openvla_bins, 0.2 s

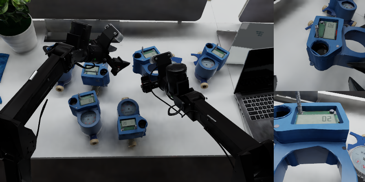R 68 -67 862, -36 -41 84, 92 -29 25, 87. L -59 -123 818, 69 -5 72, 57 65 -50, 87. Camera 871, 4 -50 -87

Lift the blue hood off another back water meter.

126 130 127 127 126 125 191 134 127 127 128 132 132 255
